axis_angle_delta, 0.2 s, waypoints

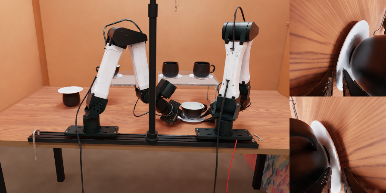R 201 -219 16, 47 68 -57, -32 -47 -82, 15. L 193 -113 17, 47 -65 -60, 35 -48 80, 15. Camera -806 8 443, 95 5 -31, 5 -100 0

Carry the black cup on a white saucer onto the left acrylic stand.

right position: -0.4 0.1 -0.4; rotation: -0.37 0.93 -0.04 2.1; gripper: 1.4
left position: 0.2 -0.1 -0.1; rotation: 0.18 -0.48 -0.86 0.6; gripper: 1.4
